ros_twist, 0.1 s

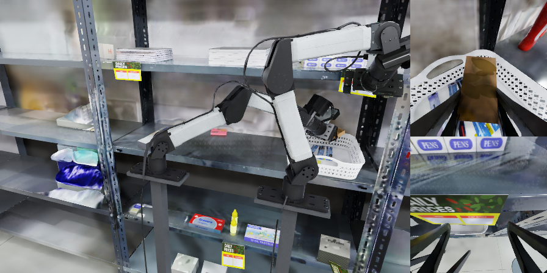R 195 -399 319, 83 1 -55, 1 -100 0, 98. L 433 -341 91, 71 -51 -49, -58 -81 0, 53. Camera -729 -228 473, 88 33 -35, 36 -93 1

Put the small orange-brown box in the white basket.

right_twist: {linear: {x: 0.000, y: 0.000, z: 0.000}, angular: {x: 0.00, y: 0.00, z: 0.00}}
right_gripper: {position: 0.098}
left_twist: {linear: {x: -0.006, y: 0.002, z: 0.016}, angular: {x: 0.00, y: 0.00, z: 0.00}}
left_gripper: {position: 0.012}
